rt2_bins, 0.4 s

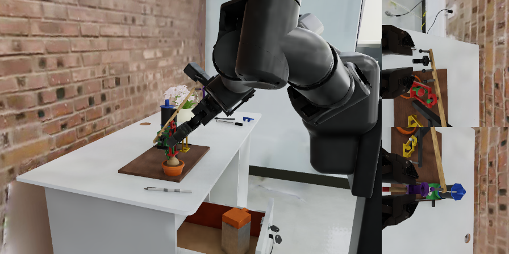R 410 -138 199, 72 1 -70, 1 -100 -1, 18. L 398 179 146, 71 3 -70, 1 -100 -3, 23. Camera 55 958 423, 34 -90 -27, -94 -35 0

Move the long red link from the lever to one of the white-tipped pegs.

0 128 128 128 128 128 128 255 105 93 168 123 132 99 181
